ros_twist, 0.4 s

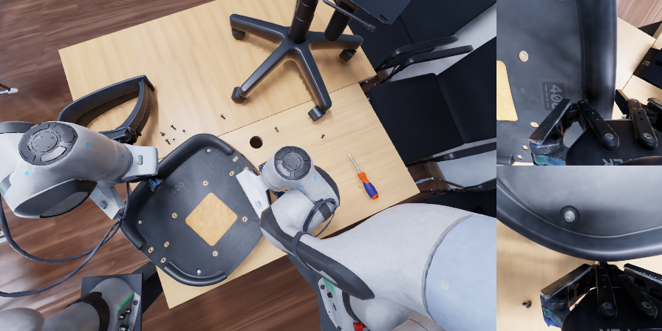R 353 -157 38, -1 -1 -100, 89 46 -1, 0. L 391 216 116, -1 -2 -100, 69 72 -2, 48. Camera 290 -54 742, 18 -4 -98, -6 -100 3

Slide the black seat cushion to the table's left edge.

right_twist: {linear: {x: -0.020, y: 0.031, z: -0.002}, angular: {x: 0.00, y: 0.00, z: 0.00}}
right_gripper: {position: 0.000}
left_twist: {linear: {x: -0.017, y: 0.027, z: -0.005}, angular: {x: -0.01, y: 0.01, z: -0.01}}
left_gripper: {position: 0.010}
